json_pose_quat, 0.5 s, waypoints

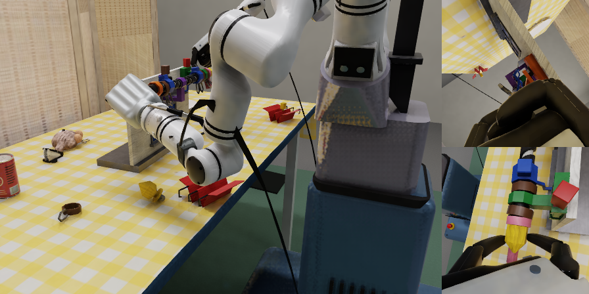R 429 -167 193, -29 50 -81, 96 16 -25, 26, tips -8 76 133, -6 126 140, -14 89 85, -32 88 81, -51 93 79. L 424 165 187, 16 -96 -24, 83 0 56, 0, tips 12 86 128, 15 110 135, 20 86 84, 37 87 77, 55 94 72. Camera -49 878 391, 36 -86 -35, -92 -39 0
{"right": {"position": [0.429, -0.167, 0.193], "rotation": [0.293, -0.641, -0.704, -0.092], "gripper": 0.026, "thumb": [-0.008, 0.076, 0.133], "index": [-0.006, 0.126, 0.140], "middle": [-0.014, 0.089, 0.085], "ring": [-0.032, 0.088, 0.081], "little": [-0.051, 0.093, 0.079]}, "left": {"position": [0.424, 0.165, 0.187], "rotation": [0.570, 0.664, 0.420, -0.240], "gripper": 0.000, "thumb": [0.012, 0.086, 0.128], "index": [0.015, 0.110, 0.135], "middle": [0.020, 0.086, 0.084], "ring": [0.037, 0.087, 0.077], "little": [0.055, 0.094, 0.072]}}

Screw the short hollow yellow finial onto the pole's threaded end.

{"right": {"position": [0.430, -0.167, 0.193], "rotation": [0.294, -0.640, -0.704, -0.092], "gripper": 0.029}, "left": {"position": [0.424, 0.165, 0.192], "rotation": [0.576, 0.663, 0.414, -0.238], "thumb": [0.012, 0.085, 0.128], "little": [0.056, 0.094, 0.073]}}
